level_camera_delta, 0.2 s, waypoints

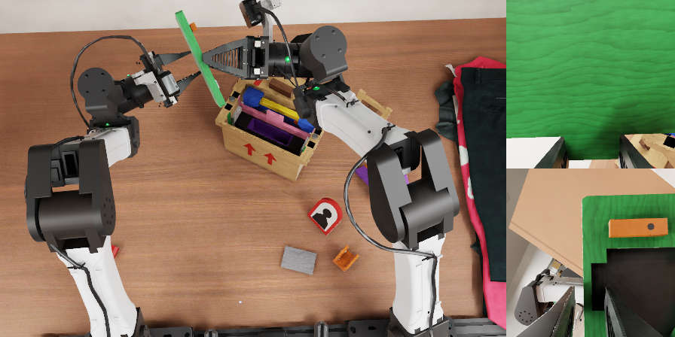R -71 584 415, -99 -15 -7, -17 83 53, 23. L -107 673 470, 89 -11 43, 41 58 -70, 36. Camera 896, 0 93 36, 100 0 0

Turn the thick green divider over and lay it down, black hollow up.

R495495503502503501499 L500500500500500500464
